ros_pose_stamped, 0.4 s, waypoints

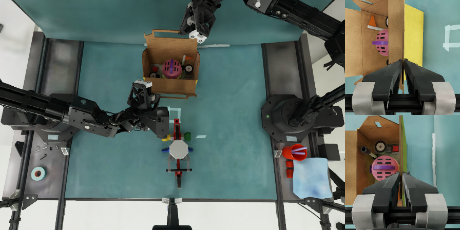R 242 -35 254, -2 57 -82, 100 -7 -7, 2. L 38 52 195, 58 -46 -67, -75 3 -66, 1. Camera -152 -1 784, 21 0 -98, 0 -100 0
right_pose: {position: {x: 0.2420, y: -0.0346, z: 0.2539}, orientation: {x: -0.704, y: -0.645, z: -0.192, w: 0.227}}
right_gripper: {position: 0.0020}
left_pose: {position: {x: 0.0376, y: 0.0521, z: 0.1947}, orientation: {x: -0.574, y: 0.712, z: -0.393, w: 0.091}}
left_gripper: {position: 0.0009}

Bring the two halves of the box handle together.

right_pose: {position: {x: 0.2325, y: -0.0336, z: 0.2484}, orientation: {x: -0.707, y: -0.641, z: -0.183, w: 0.236}}
right_gripper: {position: 0.0000}
left_pose: {position: {x: 0.0502, y: 0.0513, z: 0.2166}, orientation: {x: -0.591, y: 0.719, z: -0.361, w: 0.059}}
left_gripper: {position: 0.0000}
